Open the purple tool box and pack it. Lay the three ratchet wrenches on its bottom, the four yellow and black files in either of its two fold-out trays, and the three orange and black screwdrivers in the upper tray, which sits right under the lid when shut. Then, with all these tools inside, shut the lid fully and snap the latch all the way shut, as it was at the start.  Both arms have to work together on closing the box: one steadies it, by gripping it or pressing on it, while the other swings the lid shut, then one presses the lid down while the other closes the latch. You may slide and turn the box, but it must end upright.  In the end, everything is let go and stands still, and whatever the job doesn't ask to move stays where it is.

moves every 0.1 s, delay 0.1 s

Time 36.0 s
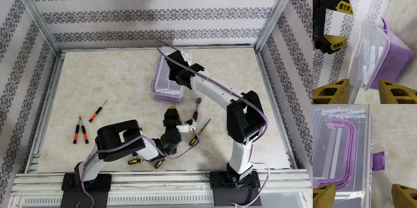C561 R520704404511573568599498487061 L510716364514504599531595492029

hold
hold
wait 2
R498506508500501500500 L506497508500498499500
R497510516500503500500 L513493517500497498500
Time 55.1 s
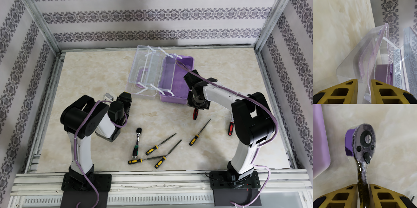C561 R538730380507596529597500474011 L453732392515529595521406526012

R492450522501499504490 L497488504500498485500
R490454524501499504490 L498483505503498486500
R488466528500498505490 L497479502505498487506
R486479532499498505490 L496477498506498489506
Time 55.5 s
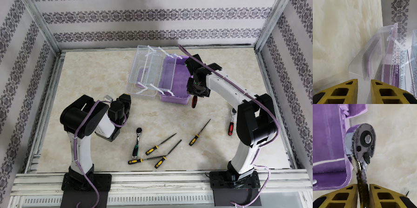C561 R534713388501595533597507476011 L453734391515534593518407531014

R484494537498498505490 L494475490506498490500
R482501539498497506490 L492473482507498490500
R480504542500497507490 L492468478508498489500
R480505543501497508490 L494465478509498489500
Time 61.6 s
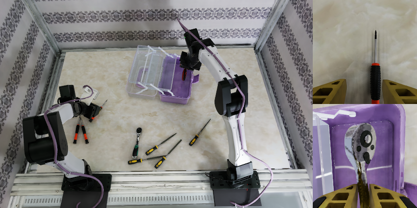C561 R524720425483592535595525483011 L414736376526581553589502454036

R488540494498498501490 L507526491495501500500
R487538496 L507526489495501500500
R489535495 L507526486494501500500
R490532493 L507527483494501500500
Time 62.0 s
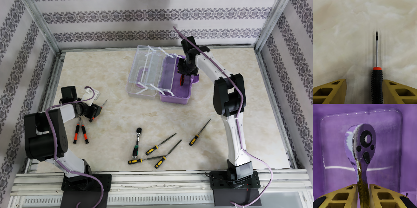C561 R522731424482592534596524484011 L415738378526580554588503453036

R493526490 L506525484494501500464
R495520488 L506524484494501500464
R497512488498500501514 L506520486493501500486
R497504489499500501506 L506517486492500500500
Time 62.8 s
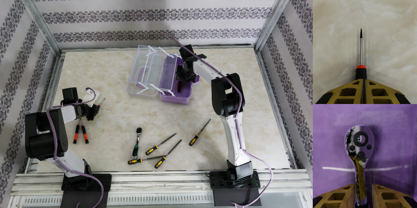C561 R521741422482593533596524485017 L416738377527580554588501453000

R509450485 L508466492494500501500
R512444484 L511467492492499501500
R512442485498501500500 L516476493490497500500
R515441487497501500500 L519482494488496500500
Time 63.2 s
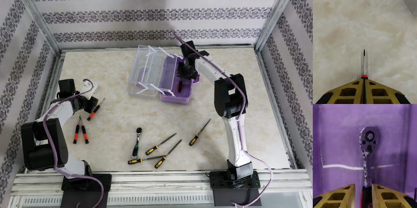C561 R521731421481592534596525485017 L418724380527577557588504453000

R515451476496503498500 L521484497489494501500
R513462463495505497500 L521483501490493501500
R511479448493507496500 L521484505491491502500
R510492440493509496500 L521486507491490502500
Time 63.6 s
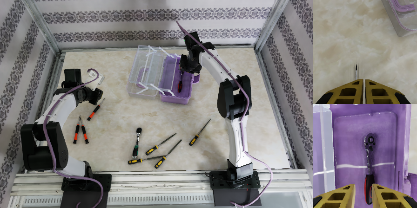C561 R524718419481592535595526483017 L426714385527578556589502455000

R510502439493510495505 L522492510490489502500
R507503443495510494505 L522500512489489502500
R507500451498511495506 L523509514488488503500
R509498453500512495500 L523513515489488503500
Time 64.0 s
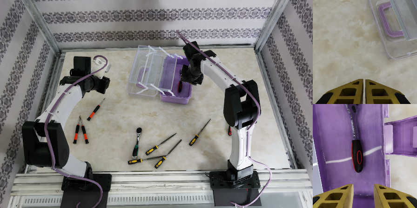C561 R525720402487595528595520476022 L435703392525577559592500460000

R511498453500512495500 L524513516490488504500
R512499453500512494500 L523512518491487504500
R512500453500512494500 L522511520491487505500
R513502452500513494500 L523512520492487505500
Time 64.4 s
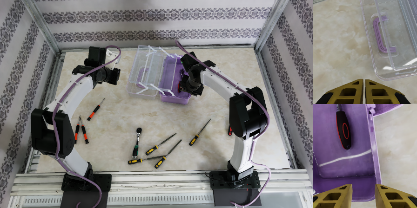C561 R526721388492596527593517468024 L446700400522578559594498467000

R513503451499513494506 L522513520492487505500
R514503451499513494506 L522514519492488505500
R515504451499513494505 L522515519491488506500
R516505449499513493500 L522516519491488506500
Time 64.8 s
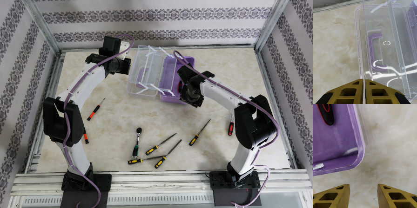C561 R527723375497597526591513461030 L456696410519578560597496475000

R517506449499513493500 L522517518491488507500
R518506448498513492500 L522519517491488507500
R520507448498513492505 L511523507491490508500
R521508447497514491505 L500527498491492508500
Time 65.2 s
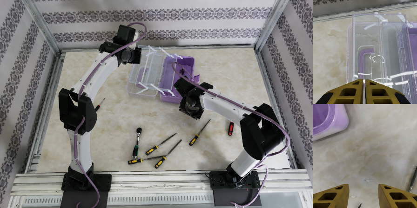C561 R527725363501597525588511454032 L466692420516577562598494482000

R523508448497513491500 L491530491490494509500
R524507452497512491500 L491528493492496508500
R526506457497511491500 L493526495493497508500
R526504468497510491500 L494525496494497508500
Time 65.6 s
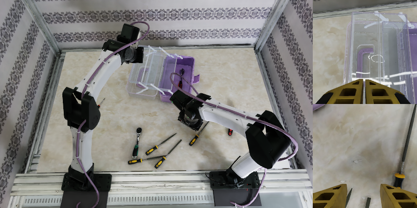C561 R526727351504597524584509447035 L466693419513579560599495486000

R526504471497509491500 L495523497494498507500
R526505472497507490500 L498516497496499505500
R526505470497506490500 L500506498
R527504472497505490500 L501498499
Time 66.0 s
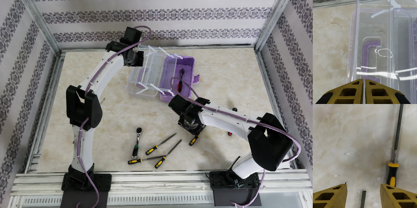C561 R526727346506597522581508443035 L465700418506583555599500489000

R527503474498505491500 L501496500
R527503475498505490500 L500496501
R527504475498505490500 L500496501
R527504476497505490500 L500496501
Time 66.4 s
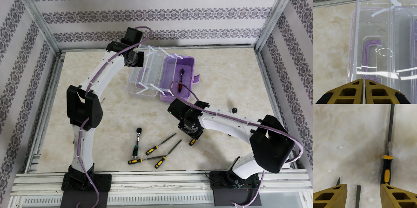C561 R527728342507597522580507441035 L465700418505583555599501489000

R528503480498504490500 L500497500
R527502482498503491500 L500497500
R527501484498502491500 L500498500
R527502484498502491500 L500498500
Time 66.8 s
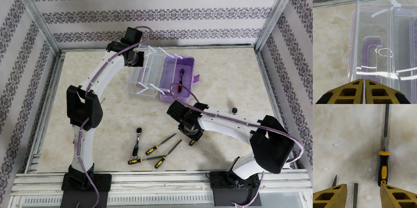C561 R527728341508597521579507439035 L465700418506583555599501489000

R526502485498502491500 L500498500
R526502484498502491500 L500498500
R523501487498502491500
R516500491498501493500
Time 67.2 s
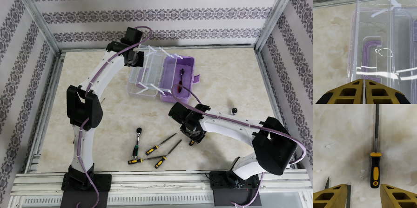C561 R530729339511597521578504438035 L465700418506583555599501489000

R510501495499501495500
R506501497
R502501498
hold
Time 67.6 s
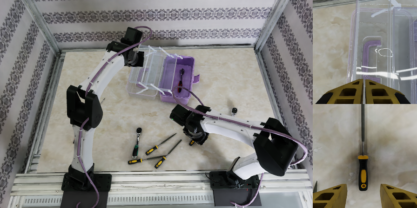C561 R534729337517597520578499437035 L465700418506583555599501489000

hold
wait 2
R494511505500499501508 L490503491501502499514
R489523510500499501508 L480508482502504499507
R490532509 L473510475503506498505
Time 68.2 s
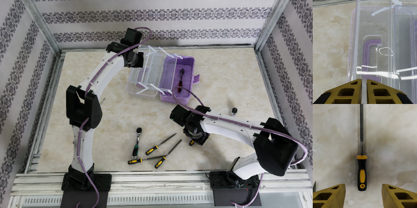C561 R534729337517597520578499437041 L464702416505584554599501488006

R493538508 L470503481507507497500
R495531505 L471500487510508496505
R495525506502499503500 L474502487510509496505
R493519506502499503500 L476505486509510497506
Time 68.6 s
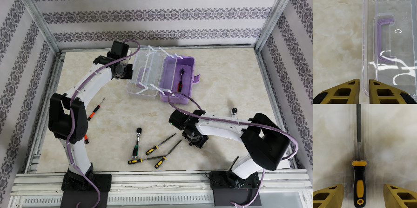C561 R534738337519596518578497437042 L453706405508584554599501484009

R494517506501499503500 L477507486508510497500
R495514505 L476508485508510497505
R496513505 L476509484508510497500
R497512503 L476509484508511497505
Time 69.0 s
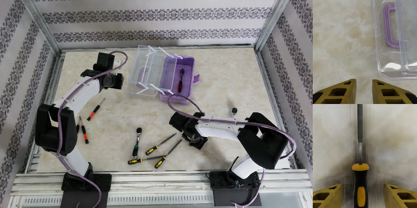C561 R534742337517597519578499437042 L443711396513582556598499479015

R499512501 L476509484508511498500
R499511501500499501460 L477510484508511498506
R498509502500499501460 L477512482508511498500
R501507501499499500480 L478513482508512498505
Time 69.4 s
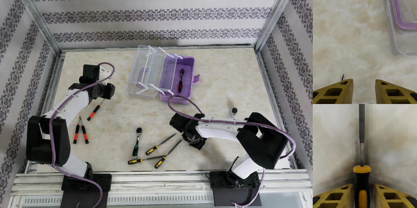C561 R534743337516596521578500437018 L433716388517580558596499473022

R502505502498499500485 L478514482508512498500
R501498502498499500485 L478514482508512498505
R501491502498499500485 L479514481508512498500
R501477502 L479514481508512498506
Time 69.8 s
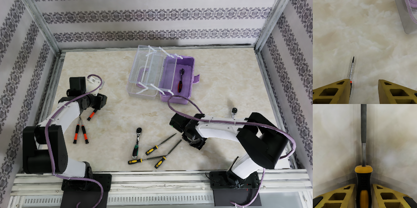C561 R534743337516596521578500437016 L423722380521578559595498468028

R499464504 L480514481508513498500
R493454512501497503490 L480515480508513498505
R491453516501496504490 L481516479508514498500
R491461521500494504490 L491509486507512498500
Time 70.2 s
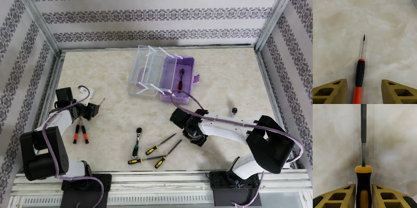C561 R533734339515596521578502438016 L414729372526576560593498463035

R489466526500493504490 L500503494506510498500
R485470530500491506490 L508499500505509498500
R481472533501490507490 L508500500504507498500
R478475534500489508490 L507501499502505498500
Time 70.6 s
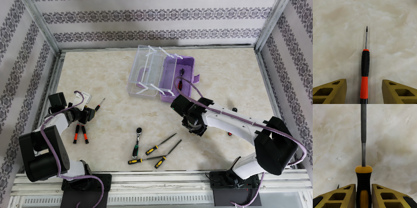C561 R530721348509596526580508441016 L411729370529573562590500457035

R477479534500488508490 L506502498501504498500
R475480536500488509490 L505503498500503498500
R474480537500488509490 L503503498
R472481539501488510490 L501503499
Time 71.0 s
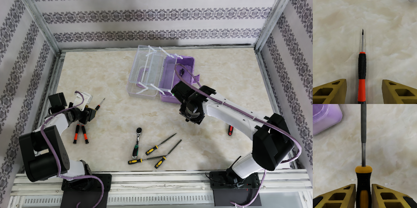C561 R525714358502596529584514448016 L413729370532571562589500454035

R472483540501487511490 L500503499
R472486541502487511490 L499504499
R470488544503486512490 L499503499
R468490547504486513490 L499503499
